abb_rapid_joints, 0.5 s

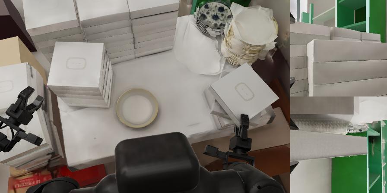R joints 64 -20 -3 -135 63 29 -27, 241 -381 185, 94 -33 -1, 1 -1 100, 43. L joints 37 74 13 -92 -36 -33 35, 423 386 242, 81 -59 1, 0 -1 -100, 80. Camera 21 22 1103, 36 -4 -93, -12 -99 0
T_ROB_R: MoveAbsJ [64.1,-20.0,-3.4,-135.1,63.2,28.6,-27.3], vmax, fine, tool0;
T_ROB_R: g_MoveTo 42.9;
T_ROB_L: MoveAbsJ [37.3,74.2,13.4,-91.5,-35.6,-33.4,34.8], vmax, fine, tool0;
T_ROB_L: g_MoveTo 79.9;

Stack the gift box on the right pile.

T_ROB_R: MoveAbsJ [63.7,-21.4,-3.4,-134.7,62.2,29.6,-28.5], vmax, fine, tool0;
T_ROB_R: g_MoveTo 22.3;
T_ROB_L: MoveAbsJ [37.3,76.2,11.9,-91.1,-34.6,-32.2,36.0], vmax, fine, tool0;
T_ROB_L: g_MoveTo 79.8;
